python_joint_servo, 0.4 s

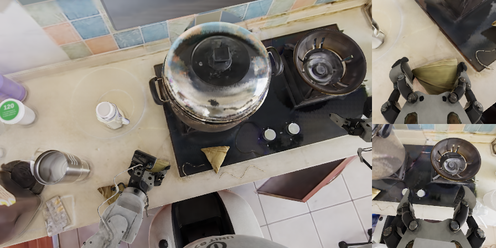R joints -118 -59 148 -129 -27 -19 64, 332 -476 209, 82 7 -57, 9 -100 0, 104. L joints -89 44 130 -120 65 13 -28, 344 120 17, 67 -43 -61, -58 -81 -7, 105. Camera 248 24 863, 23 -6 -97, -24 -97 0
right.servo_j([-2.059, -1.038, 2.575, -2.246, -0.478, -0.327, 1.108])
right.gripper.move(0.104)
left.servo_j([-1.552, 0.774, 2.270, -2.091, 1.136, 0.230, -0.488])
left.gripper.move(0.105)

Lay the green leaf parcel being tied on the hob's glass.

left.servo_j([-1.552, 0.722, 2.229, -2.212, 1.101, 0.256, -0.579])
left.gripper.move(0.089)
